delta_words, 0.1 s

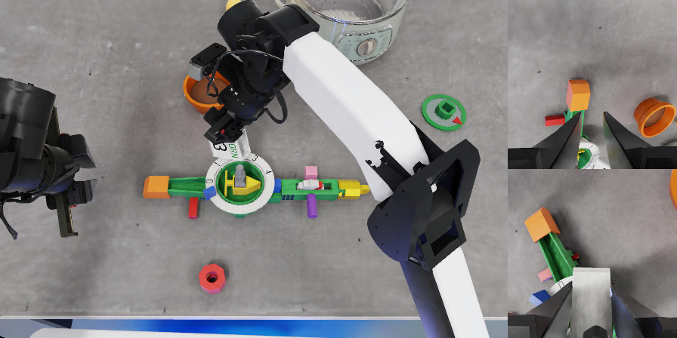R -44 585 369, -43 90 -5, 51 29 81, 28. L -225 543 275, 15 90 40, -18 -38 91, 18. Camera 706, 1 89 46, 100 -2 0

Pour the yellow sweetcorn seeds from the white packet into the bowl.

R left 11 up 2 away 3 tipaway 1 cw 1 tipleft 3 close 28 L open 1
